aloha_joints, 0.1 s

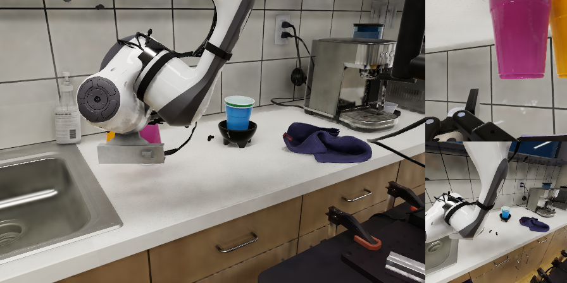R joints 25 42 17 -104 -99 110 138, 648 282 136, 78 -49 -38, 53 85 -1, 87. Camera -131 572 385, 79 -50 -35, -54 -84 0
[0.440, 0.731, 0.292, -1.823, -1.722, 1.926, 2.404, 1.00]

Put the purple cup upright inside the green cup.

[0.434, 0.838, 0.258, -1.741, -1.788, 1.954, 2.447, 1.00]
